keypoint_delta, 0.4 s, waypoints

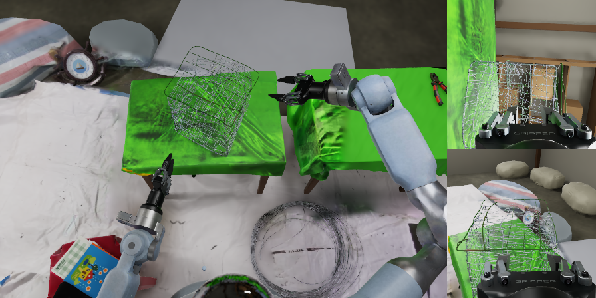R 156 886 615, -74 52 42, 47 -5 88, 59. L -175 1035 442, 24 10 96, -4 -99 12, 36. Camera 1231, 0 91 42, 100 0 0

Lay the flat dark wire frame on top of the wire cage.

R502500498498501495501500503 L500500500500496501500505500
